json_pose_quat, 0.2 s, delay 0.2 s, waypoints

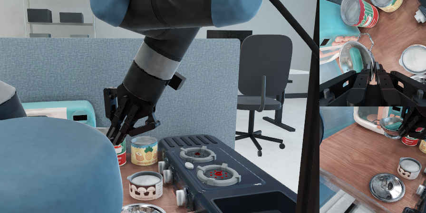R 358 -67 114, 29 43 -86, -48 -71 -51, 7. Camera -211 -50 287, 96 -18 -20, -18 -98 0
{"arm": {"position": [0.358, -0.067, 0.114], "rotation": [0.256, -0.922, 0.281, -0.077], "gripper": 0.007}}

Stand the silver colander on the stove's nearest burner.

{"arm": {"position": [0.315, -0.164, 0.122], "rotation": [0.255, -0.921, 0.283, -0.076], "gripper": 0.000}}
